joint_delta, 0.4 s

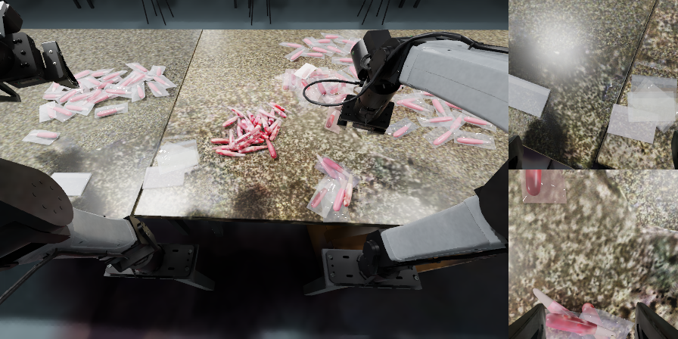R joints 9 84 68 -57 14 27, 319 -250 141, 32 -18 -93, -36 -93 6, 58. L joints 36 76 99 -84 7 11, 233 406 314, 46 19 -87, 39 -92 1, 98. Camera -90 0 548, 55 3 -83, 4 -100 -2

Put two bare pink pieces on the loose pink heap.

R614336390339467628491 L500500500500500500501
